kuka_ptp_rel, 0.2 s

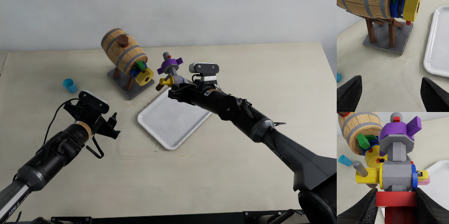R joints 29 95 -62 42 12 -14, 396 -52 220, 64 50 -58, 27 -85 -44, 42. L joints -22 75 -38 33 12 -16, 336 186 200, 75 -18 -63, -46 -83 -30, 71. Camera 2 -4 857, 44 -1 -90, -3 -100 0

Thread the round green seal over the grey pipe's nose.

R: PTP_REL {A1 0.91, A2 -0.88, A3 1.89, A4 -1.04, A5 -3.35, A6 -4.10}
R: GRIP(28.3)
L: PTP_REL {A1 1.23, A2 -2.22, A3 2.49, A4 -2.51, A5 2.72, A6 -0.88}
L: GRIP(71.2)
